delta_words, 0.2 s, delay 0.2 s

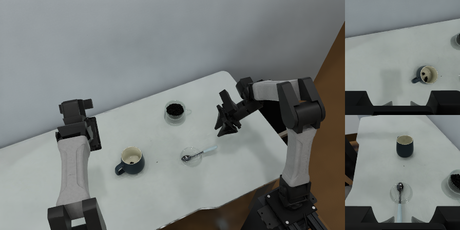R 177 1030 686, -79 58 -20, -23 3 97, 32. L -263 889 524, -13 83 54, 97 -1 24, 34. Camera 1175, 0 80 60, 100 0 0

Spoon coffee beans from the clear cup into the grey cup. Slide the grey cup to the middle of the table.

R right 5 up 7 near 10 tipnear 1 ccw 1 L open 1
